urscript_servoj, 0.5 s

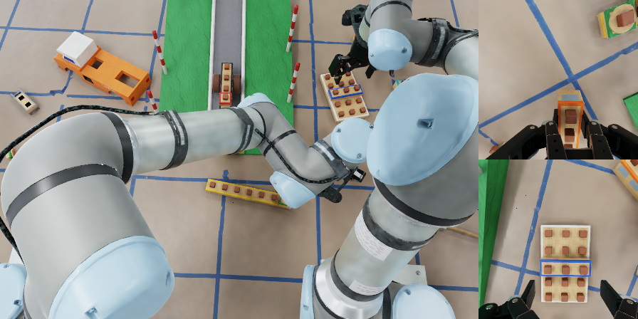R joints 82 -70 102 -123 -91 -24, 592 -329 90, 0 0 -100, 26 -97 0, 87. L joints -144 -125 -91 -40 97 156, 339 -272 58, 21 -13 -97, 50 87 -1, 32. Camera -4 -44 900, 39 1 -92, 5 -100 1
servoj([1.4227, -1.2169, 1.7889, -2.1461, -1.5807, -0.4189]) # right
rq_move(2) # right
servoj([-2.5191, -2.1785, -1.5932, -0.6955, 1.6871, 2.7207]) # left
rq_move(161) # left

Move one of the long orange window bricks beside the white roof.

rq_move(1) # right
servoj([-2.5256, -2.1887, -1.5954, -0.6796, 1.7006, 2.7087]) # left
rq_move(255) # left
